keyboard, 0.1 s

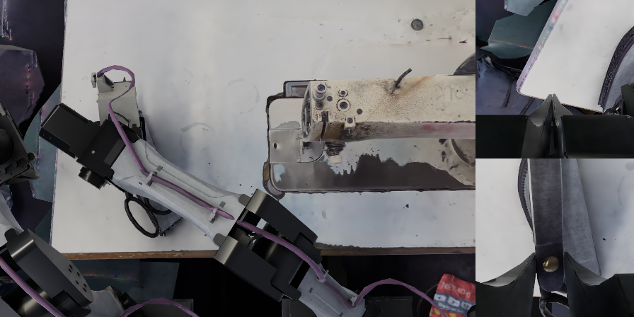R -184 988 216, -4 94 34, 100 0 10, 28. L -335 941 199, 7 99 15, 86 -14 48, 0. Camera 1059, 0 97 23, 100 0 0

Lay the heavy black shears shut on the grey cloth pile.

R> d1 f3 x6
